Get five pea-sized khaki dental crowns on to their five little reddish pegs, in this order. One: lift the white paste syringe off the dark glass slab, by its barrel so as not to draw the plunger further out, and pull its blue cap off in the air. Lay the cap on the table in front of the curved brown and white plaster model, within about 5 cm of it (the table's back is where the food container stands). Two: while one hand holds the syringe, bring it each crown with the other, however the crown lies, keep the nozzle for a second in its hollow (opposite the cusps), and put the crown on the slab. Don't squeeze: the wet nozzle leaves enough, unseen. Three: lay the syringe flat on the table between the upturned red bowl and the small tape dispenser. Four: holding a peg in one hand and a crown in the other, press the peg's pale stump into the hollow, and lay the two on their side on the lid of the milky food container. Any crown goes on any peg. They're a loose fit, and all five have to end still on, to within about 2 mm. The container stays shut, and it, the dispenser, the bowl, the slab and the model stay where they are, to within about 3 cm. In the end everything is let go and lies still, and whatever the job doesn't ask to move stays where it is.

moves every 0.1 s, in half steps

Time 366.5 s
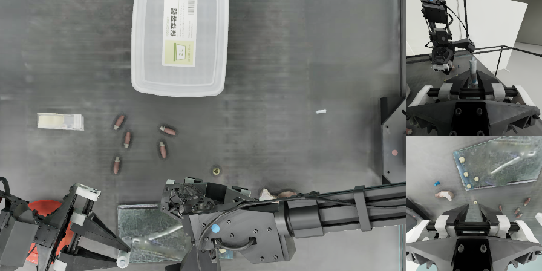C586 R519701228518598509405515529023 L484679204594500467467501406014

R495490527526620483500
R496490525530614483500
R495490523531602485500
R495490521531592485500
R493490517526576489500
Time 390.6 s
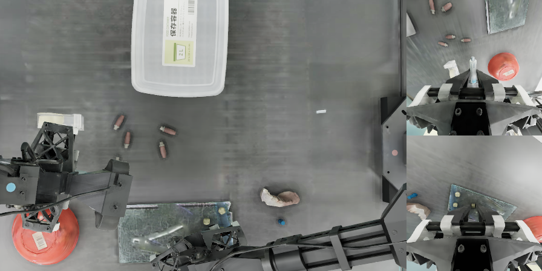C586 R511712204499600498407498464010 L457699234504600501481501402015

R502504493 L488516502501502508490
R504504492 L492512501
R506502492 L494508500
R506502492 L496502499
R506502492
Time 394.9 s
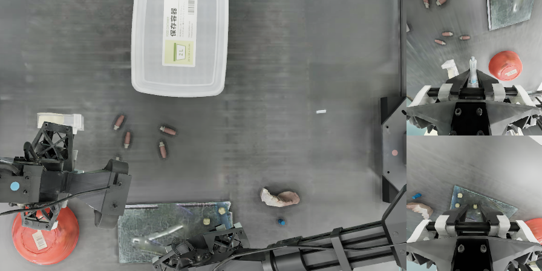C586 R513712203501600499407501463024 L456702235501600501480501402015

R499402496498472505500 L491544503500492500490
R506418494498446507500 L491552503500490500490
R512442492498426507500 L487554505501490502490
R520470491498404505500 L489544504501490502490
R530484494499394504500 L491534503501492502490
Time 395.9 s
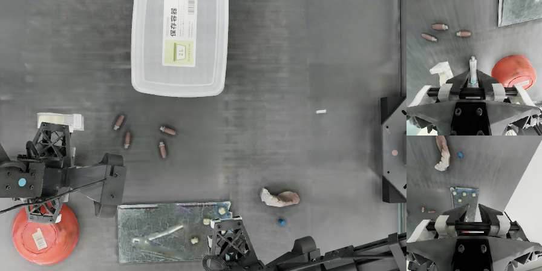C586 R524698201500600498516498401024 L454713235501600501487501401015

R511504502501466502500 L497504503
R505514502501484502500
R503520501501494502500
R501516502
R501514504
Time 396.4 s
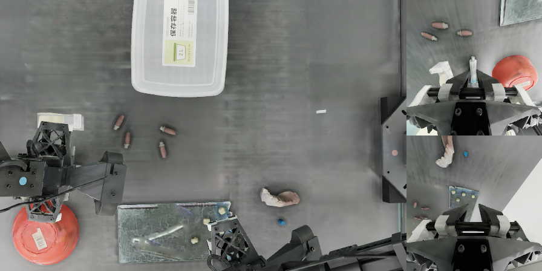C586 R524700201498600497526497403024 L453714235501600501488501401015

R502512506
R502510506
R501510504
R502510506
R501508504
R501506504
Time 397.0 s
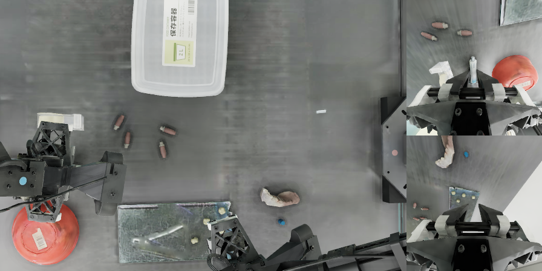C586 R525701201499600497526498403024 L453714235501600501488501401015

hold
hold
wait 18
L500500500500500500522
L499500498500500500522
L502498499500500500516
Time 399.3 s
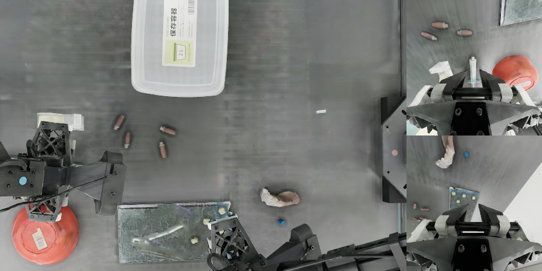C586 R525702201499600497526498403024 L453714235501600501488501401034

hold
hold
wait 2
R500510500 L500480500
R500524500 L502458499
R500542500 L512430498499488498500
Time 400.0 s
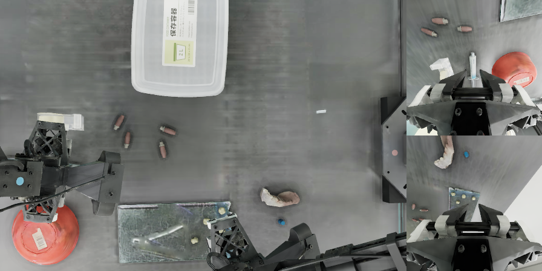C586 R525704201499600497526498403024 L452710236498600501489501401035

R500554500 L527412497500474494500
R502552499 L540430499500446494491
R502544499 L551456500501426496491
R500524500 L563476499501406496494
R500512500 L568488502501396496500
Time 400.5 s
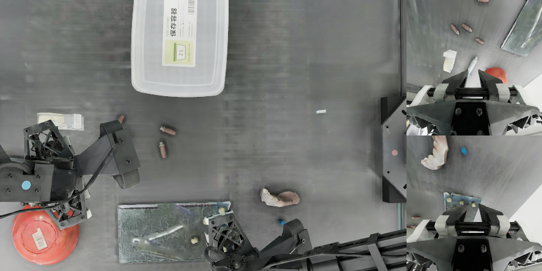C586 R525712201499600497526498403024 L461700236499600502542502409026

R500506500 L570494501501390497500
L571496503499388498500
L568494500499398498500
L562494502501408497500
L549496502501432497500
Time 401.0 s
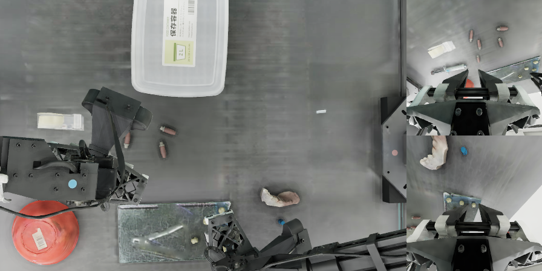C586 R525713201499600497526498403024 L473701237497600501594503465026

L537496502501452497500
L525506504501476497500
L516514503499490498500
L512514504
L510510503
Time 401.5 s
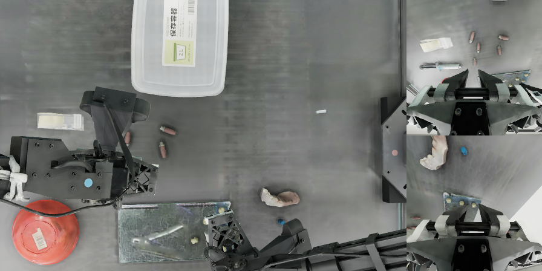C586 R525713201499600497526498403024 L477704237497600501599503485026

L507504502
L507500502
L504496501
L503498503
L503498501
L504496501
L505496502
L505496502
L503498501
L504496501
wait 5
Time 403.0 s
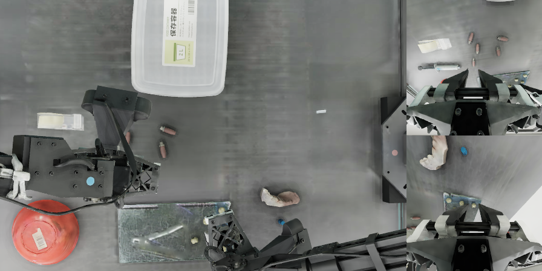C586 R525713201499600498526498403024 L478704237497600501599503485026

R502498499500498500476
R498498501500500500476
R500500500500500500489
R502498499500500500491
R500500500500500500491
R500498500500500500491
R500476500 L500510500
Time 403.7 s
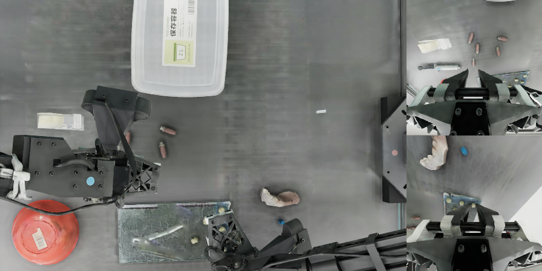C586 R525713202500600498526498404010 L478704237498600501599503486026

R500452500 L500524500
R500408525499506503491 L498542501
R495372548498512505491 L492562503
R497370596498526507491 L488562502
R503384632499536504491 L486554503
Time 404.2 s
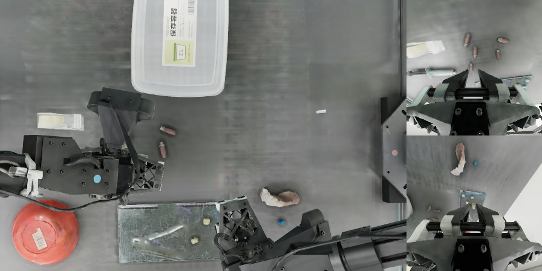C586 R527694212500600498518498402010 L480711238500600501599500486026

R512426652499544503491 L485536499
R517464661501548502491 L487522498
R517488640501544502491 L485516499
R515494618501538502491 L485514499
R510496571498524501491 L485514501
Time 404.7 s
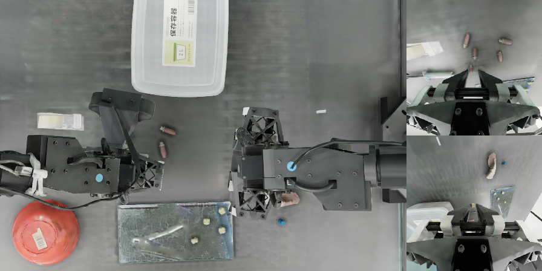C586 R529688243499600499486498401010 L480714238500600501599501486026

R503494535501512502491 L487512498
R503494509 L487510500
R501494502 L494506500
L497504499
hold
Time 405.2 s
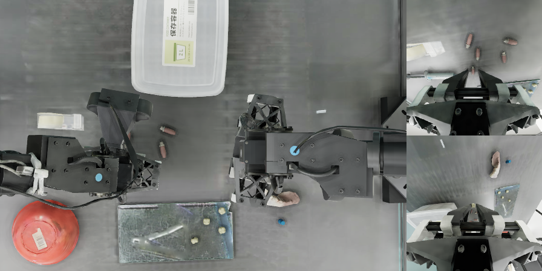C586 R530687245498600499483498401010 L478715238498600501599502486026

hold
hold
hold
hold
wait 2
L500498500499502498474
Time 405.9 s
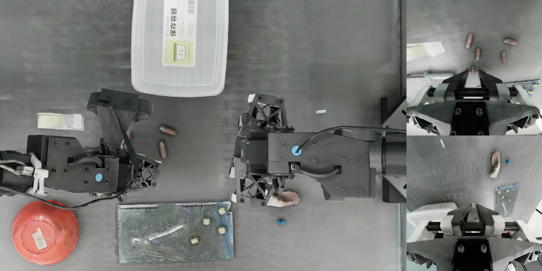C586 R530687245498600499483498401010 L478715238498600501599502486019

L500500500499500498474
L500500500500500500487
L499498498500502500493
L500498500500500500493
L503498501499500498493
L502474499
L502450499
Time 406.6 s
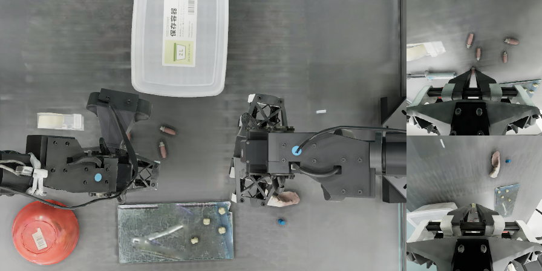C586 R530687245498600499483498401010 L477714238497600501599503485007

L508408499500510487493
L519376500500520477493
L532372500504536456493
L540382499505550441493
R477484493500498500491 L546424499514564425493
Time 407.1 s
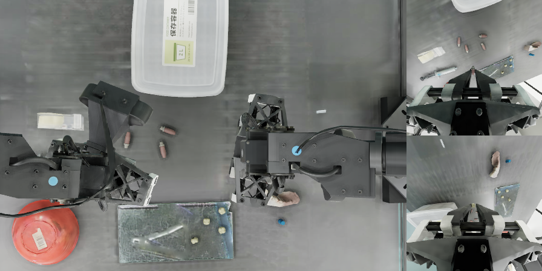C586 R530687245498600499483498401010 L481693238518598501592483465007

R455466486498496501491 L548458498524570416493
R411454474498492501491 L554480498537572405493
R383454460498490501491 L556484498546570400493
R374472454498488501491 L555482494553562403493
R417488469500492500491 L537484498542538431493
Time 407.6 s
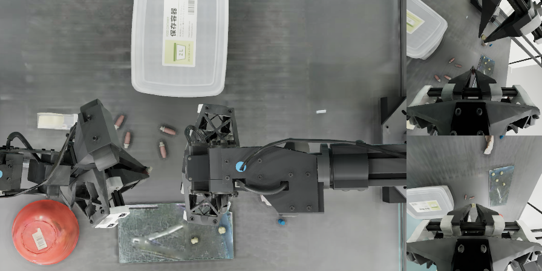C586 R510678240497600498487498401010 L493687235580560497528458414007

R419500469500492500491 L535492509541524435493
R444500479 L522498503529516454493
R458506483 L528496501540516444493
R470508487 L531498504553516433493
R479512488 L526502502552512436493
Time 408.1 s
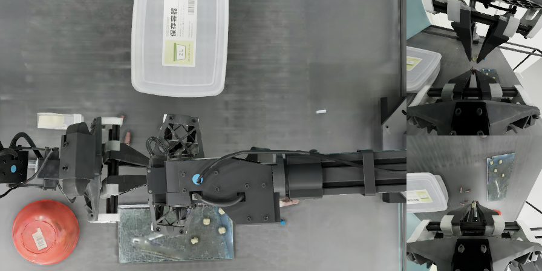C586 R501679238497600498489498401010 L499686235598521496500484401007

R487516492 L517506500544508443493
R493510492 L506508504527502463493
R493504492 L501506504516500478493
R496502493 L502502506505498490493
R497504492 L504500505502498495493
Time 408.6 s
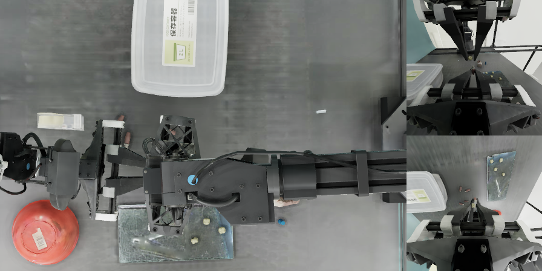C586 R500680237497600498489498401010 L499689235600501495495501400007

R496504493 L506496504
R496502493 L504498505
R496502493 L506496504
R497500497 L506496504
L503498503
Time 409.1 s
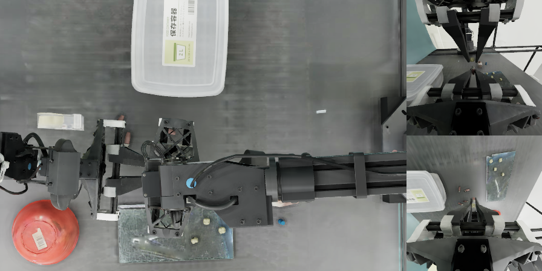C586 R500681237497600498490498401010 L500688235600500496496502400007

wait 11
R500500500
R503506501499500498491
R503510501
R503516501501500496491
R501522502500500494491
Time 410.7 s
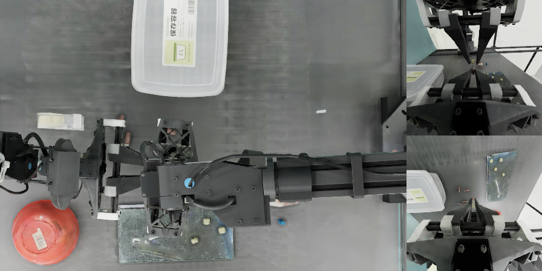C586 R499682236498600498490498401010 L500688235600500496496502400007

R503524501500500494491
R501522502
R501516502501500496491
R503514501
R503510501
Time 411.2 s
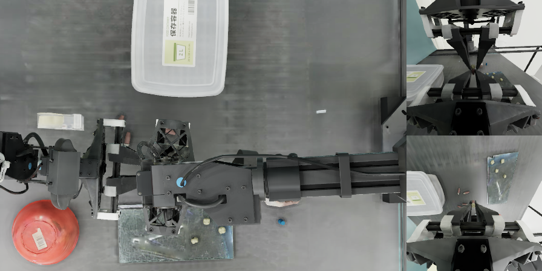C586 R499686236500600498490498400010 L500688235600500496496502400007

hold
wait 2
R501502502500500500515
R503504501499502498515
R503502501499502498511
hold
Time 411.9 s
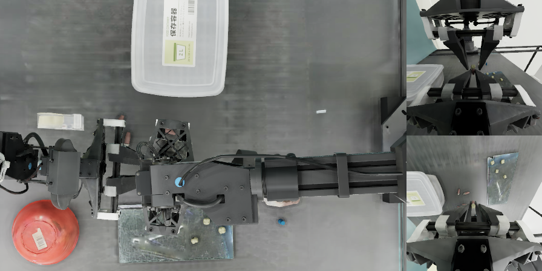C586 R500686236501600498490498400023 L500688235600500496496502400007

hold
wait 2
R494478500499500504500
R489462499499500509500
R494458494500498506500
R503458490500498506500
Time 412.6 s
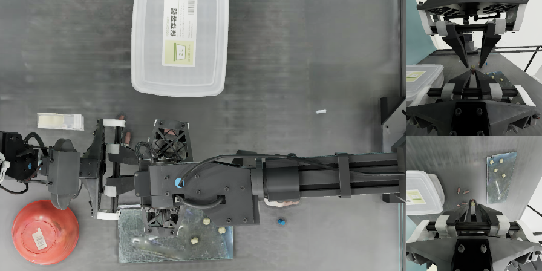C586 R499684236501600498490498400023 L500688235600500496496502400007

R533470461500490506500 L499488515503498508493
R558482436500482506500 L499478528507494514493
R586522401499472504500 L495468565515484531493
R603556386501466502500 L490472588518480547493
R601578395501466502500 L484486620518476566493
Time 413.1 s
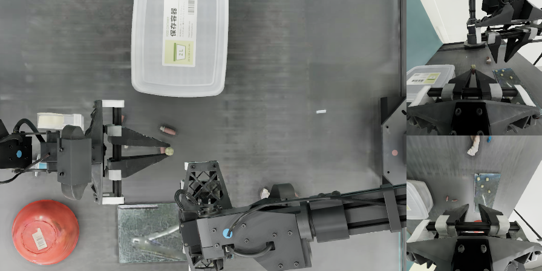C586 R514688220499600497506497400023 L500685247597522505503511401007

R593590407501468502500 L482498639518474576493
R563576442501478502500 L485502647512478583493
R533540474501490502500 L488496601502484556493
R518530492 L489492610501486559493
R513522500 L492494623494492568493
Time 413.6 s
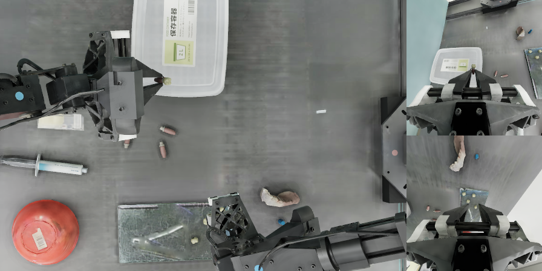C586 R523700210498600497518497402023 L497686274571567520506523403007

R509514501 L489494646482492578493
R511512501 L485498647474494572493
R508510499 L484498632472498567493
R511510501 L489500603473504551493
R508510499 L492500581476506540493
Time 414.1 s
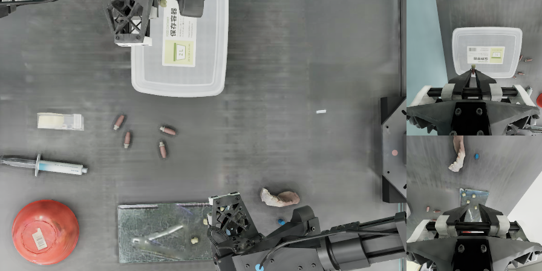C586 R524701210497600497518498402023 L493688303529596506499507400007

R508508499 L495504546483504523493
R506506498 L496506520491502510493
R504504499 L501502504
L504498499
L506494498
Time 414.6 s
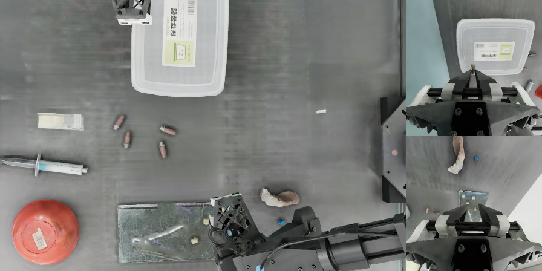C586 R524702209498600498518498402023 L491690307521598500497501400007

L508494497
L506494498
L504494499
L506494498
L503494497
L504494499
L501494502
hold
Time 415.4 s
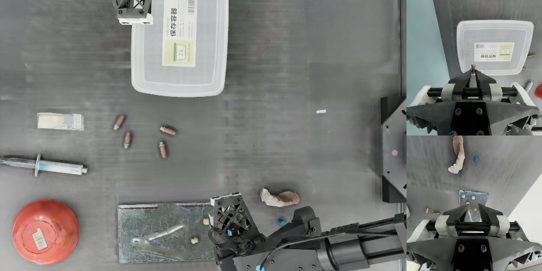C586 R524702209498600498518498402023 L492689307522598500497501400007

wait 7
R500510500 L502502499501500502493
R500524500 L502504499499500504493
R500542500 L503512501501500508493
R503554501 L504522501500500513493
R503550501 L506526498500500513493
